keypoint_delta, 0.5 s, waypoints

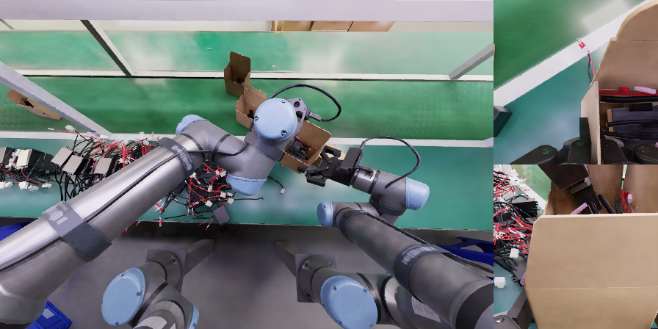R 206 552 217, -75 43 51, 56 1 83, 87. L 127 518 272, 26 90 34, 83 -3 -55, 3. Camera 748, -1 94 34, 100 1 0

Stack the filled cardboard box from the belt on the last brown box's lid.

R496502504497501496503501503 L500500500496500502504500497
